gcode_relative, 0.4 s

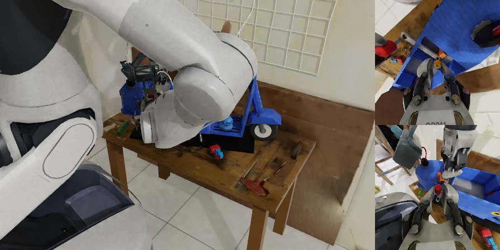R 289 -9 181, 46 87 -20, 88 -47 0, 15. L 361 51 156, -3 1 -100, 18 98 1, 18. Camera -219 -780 684, 54 64 -55, 76 -65 0

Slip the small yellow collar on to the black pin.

T1 G91 G1 X0.0 Y0.0 Z0.0 A0.0 B0.0 C0.0 S0.1
T2 G91 G1 X-0.1 Y0.7 Z-10.1 A0.0 B0.0 C0.0 S3.4
